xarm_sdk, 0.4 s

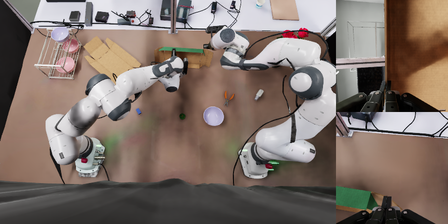R 667 -246 202, 49 3 -87, 11 -99 3, 1. L 671 -1 156, 97 -2 -24, -24 1 -97, 4. Camera -147 4 1219, 32 2 -95, 3 -100 -1
right.set_servo_cartesian([667.0, -245.6, 202.1, 177.7, -29.5, 7.6])
right.set_gripper_position(12)
left.set_servo_cartesian([671.3, -0.6, 155.9, -103.7, 0.3, -91.4])
left.set_gripper_position(37)

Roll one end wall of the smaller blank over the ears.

right.set_servo_cartesian([710.0, -237.1, 160.9, 180.2, -22.0, 7.5])
right.set_gripper_position(15)
left.set_servo_cartesian([664.8, 0.1, 151.4, -106.1, 0.5, -92.0])
left.set_gripper_position(0)
